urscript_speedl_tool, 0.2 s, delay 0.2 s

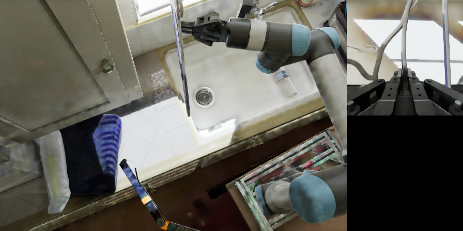R 30 737 414, -99 0 12, 0 100 0, 7. Camera 1440, 0 97 24, 100 0 0

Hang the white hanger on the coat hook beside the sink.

speedl(in_tool([0.080, -0.015, 0.155, -0.09, -0.19, 0.20]), a=5)
rq_move(255)
